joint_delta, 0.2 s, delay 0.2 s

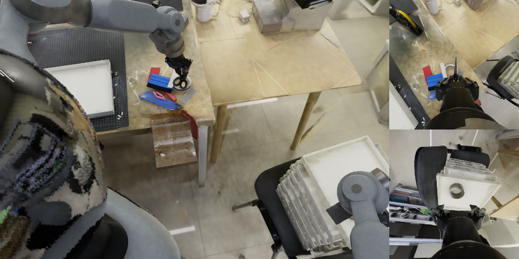R joints -43 25 -4 108 -63 23 -73, 504 -455 108, 48 -31 -82, 54 84 0, 101. L joints 141 59 -66 -69 -157 37 -26, 644 258 85, 25 -2 -97, 5 -100 3, 20. Camera 9 -168 950, 45 26 -86, 51 -86 0

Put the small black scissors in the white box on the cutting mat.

R500500500500500500500501 L470434529457632548598480
